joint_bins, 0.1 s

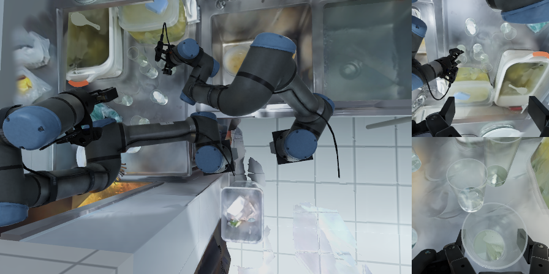R joints -37 -123 -106 -3 100 -14, 508 349 471, 23 60 -77, 94 -35 0, 65. L joints 0 -142 58 2 -63 89, 253 413 955, 45 12 -88, 0 99 14, 88. Camera 13 -7 1575, 8 19 -98, -16 -97 -20

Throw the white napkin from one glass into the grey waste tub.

128 128 128 128 128 128 72 128 128 128 128 128 128 255
